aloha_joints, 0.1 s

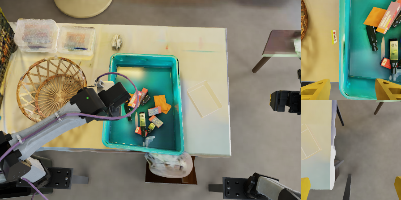R joints -12 77 97 -84 -7 -12, 274 -438 312, 44 3 -90, 3 -100 -2, 93. L joints -52 98 90 -74 -11 -54, 239 153 185, 24 2 -97, 5 -100 -1, 47. Camera -7 -13 1116, 30 2 -95, 6 -100 0
[-0.901, 1.717, 1.578, -1.293, -0.200, -0.934, 0.50, -0.208, 1.351, 1.693, -1.465, -0.121, -0.208, 1.00]

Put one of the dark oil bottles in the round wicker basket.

[-0.974, 1.851, 1.697, -1.303, -0.214, -1.064, 0.38, -0.208, 1.351, 1.693, -1.465, -0.121, -0.208, 1.00]
